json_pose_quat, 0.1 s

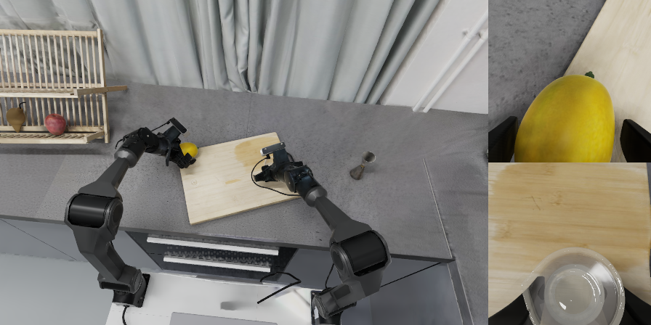R 388 -103 46, 57 27 -77, 43 -90 0, 44. L 418 195 47, 41 -38 -83, -69 -73 0, 77. Camera -126 -37 883, 53 3 -85, 9 -100 2
{"right": {"position": [0.388, -0.103, 0.046], "rotation": [0.075, -0.918, -0.209, -0.328], "gripper": 0.044}, "left": {"position": [0.418, 0.195, 0.047], "rotation": [0.106, 0.889, -0.353, 0.271], "gripper": 0.077}}

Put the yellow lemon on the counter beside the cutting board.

{"right": {"gripper": 0.038}, "left": {"gripper": 0.073}}
